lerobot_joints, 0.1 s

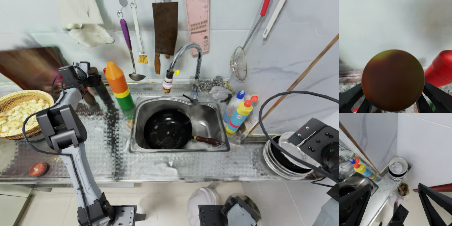R joints -46 52 90 -78 4 4, 128 -382 383, 48 -61 -64, -79 -62 0, 97. L joints 22 144 123 -2 23 9, 667 431 167, 93 -4 -36, -4 -100 0, 69. Camera 2 -18 695, 60 1 -80, 0 -100 -2
{"right_j1.pos": -46.3, "right_j2.pos": 51.5, "right_j3.pos": 89.6, "right_j4.pos": -77.7, "right_j5.pos": 3.9, "right_j6.pos": 3.5, "right_grip.pos": 99, "left_j1.pos": 22.2, "left_j2.pos": 143.9, "left_j3.pos": 123.1, "left_j4.pos": -2.4, "left_j5.pos": 22.9, "left_j6.pos": 9.2, "left_grip.pos": 70}

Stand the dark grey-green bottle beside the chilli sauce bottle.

{"right_j1.pos": -46.3, "right_j2.pos": 51.5, "right_j3.pos": 89.6, "right_j4.pos": -77.7, "right_j5.pos": 3.9, "right_j6.pos": 3.5, "right_grip.pos": 100, "left_j1.pos": 22.1, "left_j2.pos": 144.7, "left_j3.pos": 124.6, "left_j4.pos": -3.0, "left_j5.pos": 23.3, "left_j6.pos": 9.4, "left_grip.pos": 47}
